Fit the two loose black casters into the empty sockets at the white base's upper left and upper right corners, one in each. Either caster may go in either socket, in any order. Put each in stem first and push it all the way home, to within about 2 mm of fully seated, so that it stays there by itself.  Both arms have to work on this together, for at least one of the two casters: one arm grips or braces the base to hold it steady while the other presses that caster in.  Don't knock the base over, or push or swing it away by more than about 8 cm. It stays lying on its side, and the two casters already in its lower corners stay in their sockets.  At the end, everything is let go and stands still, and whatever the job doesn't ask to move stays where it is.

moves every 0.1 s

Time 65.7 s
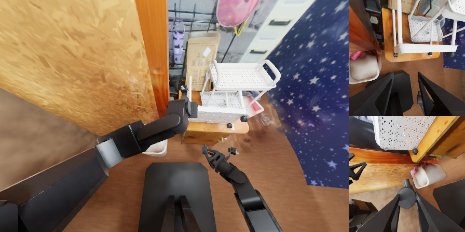C560 R539635275448546572537588470031e581588169 L521607317537583543593467485053e440590276

R485497526 L505500538
R482496530 L505501542
R488497520 L503501527
R488500520 L503501527
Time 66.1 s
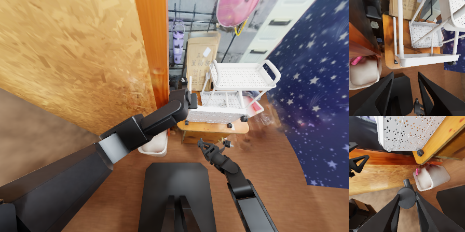C560 R535634282447545572537589472031e578594175 L522608329536583543593467485053e442588279

R485503524 L506501532
R481499531 L504500538
R480502530 L504499539
R482507527 L504502538
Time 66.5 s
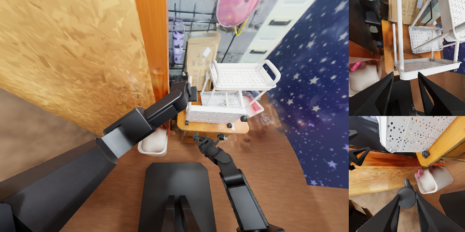C560 R528633292447544573537589473031e574599183 L523609342537582543593467484053e445585283

R480507529 L504502540
R487504521 L503500527
R489504518 L503501526
R491506518 L506502531
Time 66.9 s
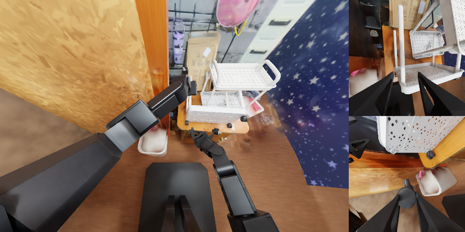C560 R524633299447544573537589472031e570603190 L524610353537582543593467484053e449582287

R487504526 L505501540
R490501520 L502498528
R495503517 L503502526499499500493
R499505517 L507506530499500499493
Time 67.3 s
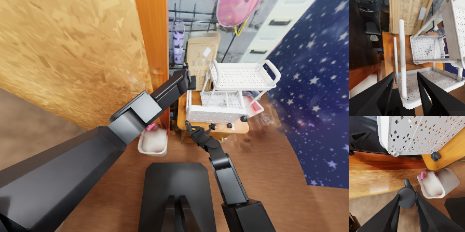C560 R521633306447544572536589472031e568605197 L525611365537582543593467484048e453577292

R499502519 L505503530
R499500517e505505518 L504507524499498499494
R500503511e507503514 L506515517499499499494
R500504508 L506518511497499500500
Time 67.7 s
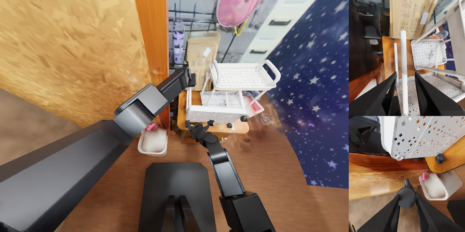C560 R519631310447543573535589473031e568607202 L527616373536583544593468485040e458572296

R504505506 L506513508e510489508
R505507504 L506507508e507490507
R504507503 L504507507
R504506503 L506508503
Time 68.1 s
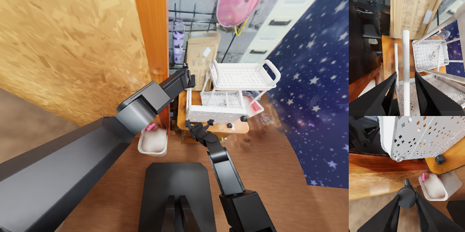C560 R520632311447544572536589473031e568607203 L527620376536583543593467486040e461570297

R503504503 L507507501
R501502502 L507501502
R500502501 L507500502
Re506501502 L508500503
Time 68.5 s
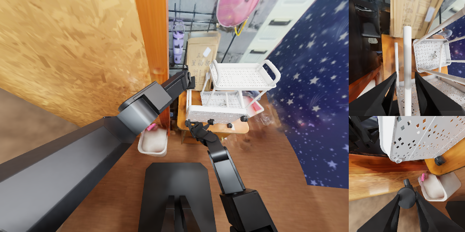C560 R520632311447544572537589473031e569607204 L528623376535583543594468486040e463569297

Re507501502 L508502503
R501502500 L507501502
L505498502500500499460e501493505
L505495502500500498460e500494505
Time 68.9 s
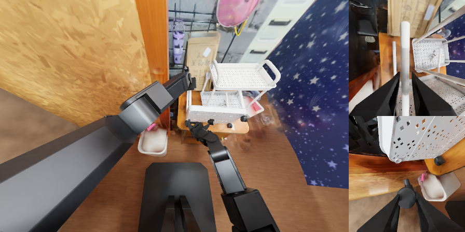C560 R520632311447544572537589473031e571607204 L530624376537583542593465486020e464568298

L501494504502501501475
L501495504501500500486
L501495503501501500486
L500495504501500500486
L501495504
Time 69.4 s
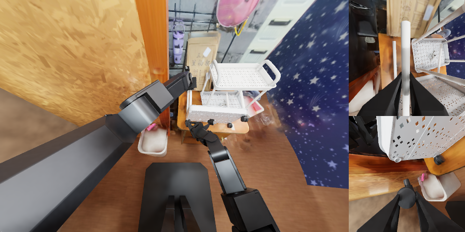C560 R520632311447544572537589473031e571607204 L530624376537583542593466486015e464567298

L501497502
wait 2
L502501499
L502500499
hold
R501500503500501498490
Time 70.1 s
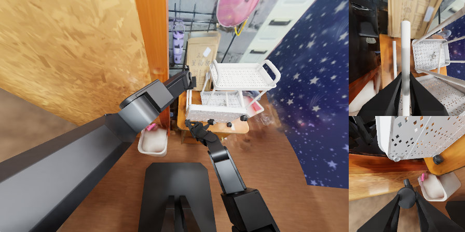C560 R520633311447545572537589472031e571607204 L529623377536583542593466486015e464567299

R501500506500501496490
R500498508501501495490
R500497509501501495490
R499497508500501496490
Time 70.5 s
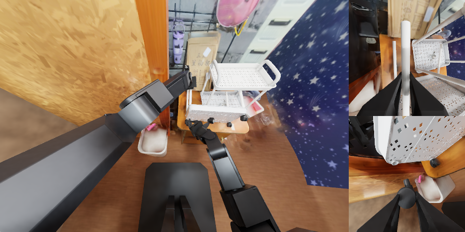C560 R521634314452549572543585470031e571607207 L529623377536583543593467486015e464567299

R499495508501500496490
R499495505
R498496502
R498498500
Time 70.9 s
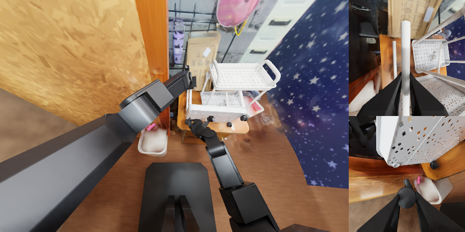C560 R521633315453551572545584470031e570608209 L529623377536583543593467486015e464567299

R498498500
R499498500
R499498500 L500502500
R499498500
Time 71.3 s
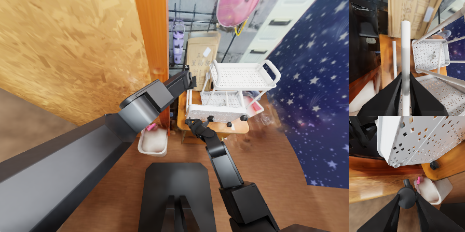C560 R521633316453550572546584471031e570608209 L529623377536583543593467486015e464567299

L500502500
L499502500
L499502500
L499502500
L500502500
L500502500
L499502500
R500500504 L499502500
R500499508501501500490 L499502500
R501497515 L500502500
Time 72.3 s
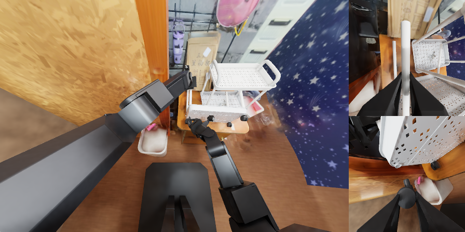C560 R521632317453550573545584471031e570608210 L530623377536583543593466486015e464567299

R501496521502502500490 L500502500
R502497521 L499502500
R501504516 L498503500
R504507512 L499502500
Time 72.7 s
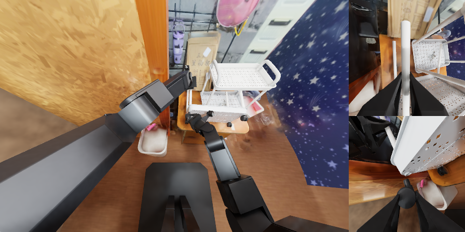C560 R520629323454547575545586474031e569609215 L530623377536583543593466486015e464567299

R504506512 L500502500
R504505512 L500503498e497497503
R503504513 L500504497e497498502
R502501515 L502505495
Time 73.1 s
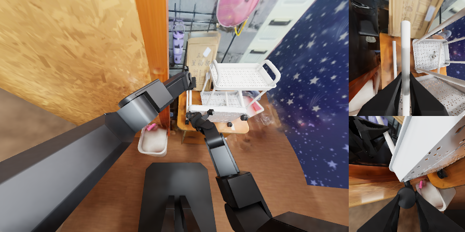C560 R522630326455549574545584471031e569609218 L529624377536583542593466488015e464566299

R501496518e505501518 L505506493
R501494517e505501517 L505509491
R501494516 L505509490
R502495513 L507512489
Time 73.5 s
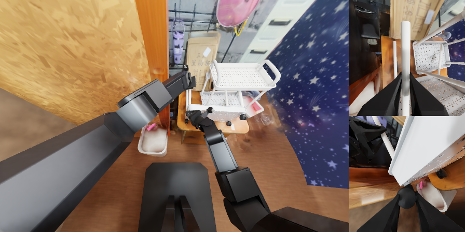C560 R522630329455550574545584470031e569609221 L528623378535582545593467487015e463566299

R502496510 L507513488
R502496508 L507514488
R502496508 L507515488
R502497507 L506513490
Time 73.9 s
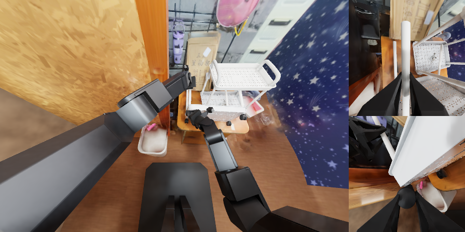C560 R522630329455550574545584470031e569609222 L528623378535582545593467487015e463566300

R502498505 L505511491e501500501
R502498503 L505508493e501497502
R501499501 L504505496
R502500500 L503504497
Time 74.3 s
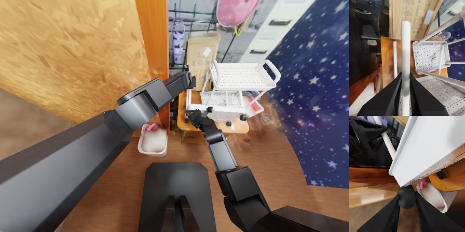C560 R521630329455550574545585471031e569609222 L529623378536582545593467486015e463564300

L504505496
R503501500 L504506494
R503501500 L505506494
R503501500 L505506494
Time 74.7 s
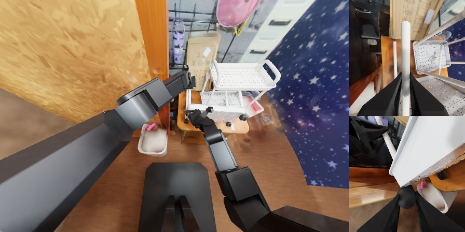C560 R521630329454549574545585471031e569609222 L528623378535582544593467486015e463564301

R503501500 L505506494
R503501500 L505506494
R502501500 L505505495
L505503496
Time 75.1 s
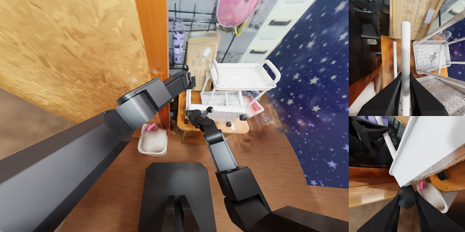C560 R521630329454549574545585472031e570609222 L528624378536582544593467487015e463564301

L505502497
L504502497
L504502497
L504502497
L503502498
L503503498
L503502498
L504501498
L503501498
L503501498
L503502498
L502502498
L503502498
L503502498
R500501500501500500528 L503502498
R500501500501500500528 L503501498
R500501500501500500525 L503501498
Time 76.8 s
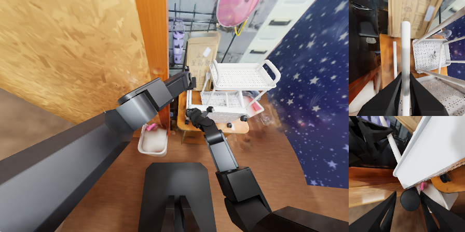C560 R521628329454547575545585473054e570609222 L530624377536583543593467486015e464564301

R500505499499500500506
R500506499 L497501502
R500506499 L497501502
R500506499 L497502501
R500504496 L497502501501500500540
R501503493 L497502501501500500540
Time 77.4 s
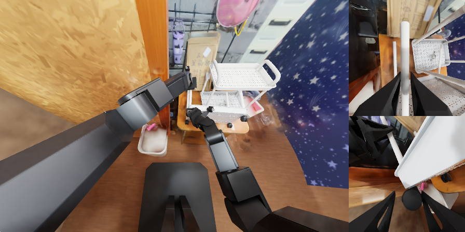C560 R522628329455547575545585473057e570609221 L530624377537583543593466486031e464564300

R504500484 L497502501500500500535
R507498474 L497503500500500501514
R510496463 L494496498
R511494461 L493489496
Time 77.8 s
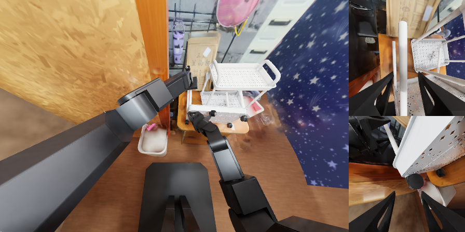C560 R524627320455548575545585473057e572608213 L530622376537583542593466486054e463564300

R508493469 L494487498
R506495473 L493482497
R505496476 L493479494
R505499475 L493477495
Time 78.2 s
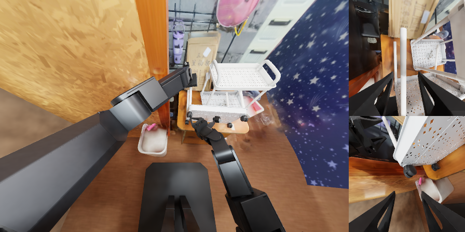C560 R526625311454548575544585473057e574606204 L528615374537583542593466487054e457565300

R504501479 L495483496
R503499484 L496487497
R503500487 L496490498e490494504
R503500489 L495491499e491494504
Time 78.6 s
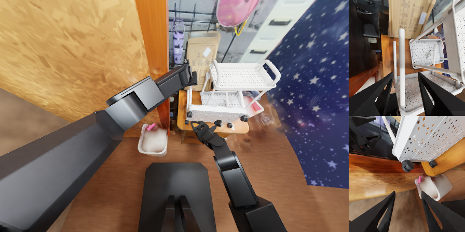C560 R526625306454548575544586473057e575605198 L527612371537583542593466486054e454565300

R502501491 L494492500
R502501491 L495486503
R502501491 L495486503
R502502490 L495485504
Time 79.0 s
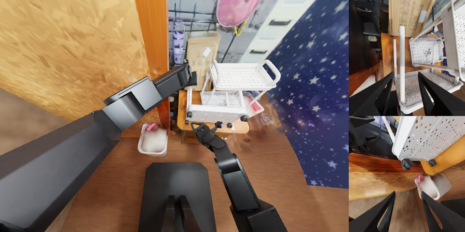C560 R527625304454547575544586473057e575604196 L527610369537583541593465486054e452565300

R502502492 L495488506
R502502494 L496490507
R502501496 L496493507
R502501496 L496494506
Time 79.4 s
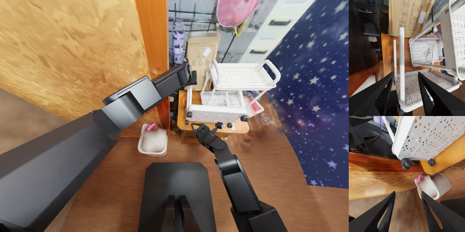C560 R527625303454547575544586473057e575604195 L526609370537583541593465486054e452564301

R502501496 L495494506
R501502497 L496495505
R500502498 L498498503
hold
